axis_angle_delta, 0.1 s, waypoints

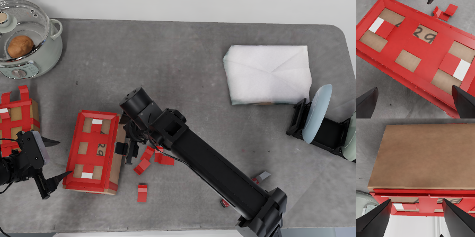R 342 122 172, 11 57 -81, -99 15 -3, 56. L 273 265 184, 33 -51 -79, -89 -44 -8, 80. Camera 147 2 880, 32 -5 -95, -2 -100 5

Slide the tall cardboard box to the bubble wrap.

right position: -0.6 -2.5 -0.6; rotation: -0.93 -0.24 0.27 5.1; gripper: 5.6
left position: 0.2 0.7 0.1; rotation: -0.09 -0.18 -0.98 8.3; gripper: 8.2
